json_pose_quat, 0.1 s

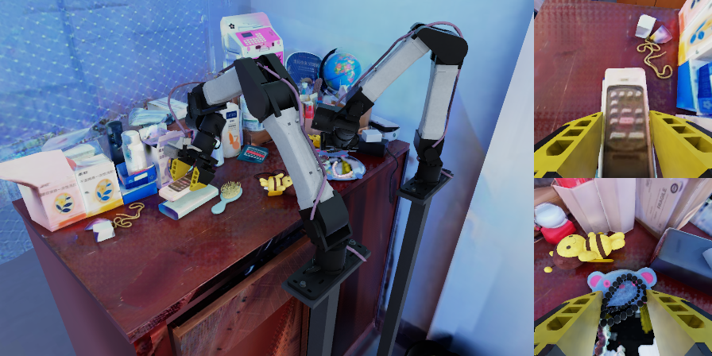R 285 -189 39, 52 -50 -69, -71 -70 -3, 54. L 411 301 64, -4 66 -75, 99 12 5, 53. Camera -322 770 564, 60 -63 -50, -73 -69 0
{"right": {"position": [0.285, -0.189, 0.039], "rotation": [0.140, 0.846, -0.361, 0.366], "gripper": 0.054}, "left": {"position": [0.411, 0.301, 0.064], "rotation": [0.248, -0.615, -0.706, -0.249], "gripper": 0.053}}

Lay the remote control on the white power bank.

{"right": {"position": [0.276, -0.191, 0.023], "rotation": [0.152, 0.856, -0.352, 0.348], "gripper": 0.043}, "left": {"position": [0.406, 0.300, 0.041], "rotation": [0.267, -0.624, -0.695, -0.236], "gripper": 0.042}}
